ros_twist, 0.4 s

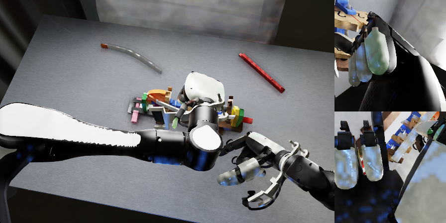R 314 -100 90, -6 98 -18, -74 7 66, 89, tips 35 133 69, 38 18 82, 24 77 -1, 40 74 -13, 55 71 -26. L 431 -26 114, 3 -18 -98, 100 -1 3, 3, tips 22 -84 79, 23 -58 83, 15 -74 14, 32 -73 3, 49 -72 -7. Camera 152 16 750, 40 6 -92, 14 -99 0

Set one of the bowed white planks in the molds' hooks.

right_twist: {linear: {x: 0.000, y: 0.000, z: 0.000}, angular: {x: 0.00, y: 0.00, z: 0.00}}
right_gripper: {position: 0.094}
right_thumb: {thumb_x: 0.000, thumb_y: 0.000, thumb_z: 0.000}
right_index: {index_x: 0.000, index_y: 0.000, index_z: 0.000}
right_middle: {middle_x: 0.000, middle_y: 0.000, middle_z: 0.000}
right_ring: {ring_x: 0.000, ring_y: 0.000, ring_z: 0.000}
right_little: {little_x: 0.000, little_y: 0.000, little_z: 0.000}
left_twist: {linear: {x: -0.001, y: 0.000, z: -0.018}, angular: {x: 0.00, y: 0.00, z: 0.00}}
left_gripper: {position: 0.000}
left_thumb: {thumb_x: 0.000, thumb_y: 0.000, thumb_z: 0.000}
left_index: {index_x: 0.000, index_y: 0.000, index_z: 0.000}
left_middle: {middle_x: 0.000, middle_y: 0.000, middle_z: 0.000}
left_ring: {ring_x: 0.000, ring_y: 0.000, ring_z: 0.000}
left_little: {little_x: 0.000, little_y: 0.000, little_z: 0.000}
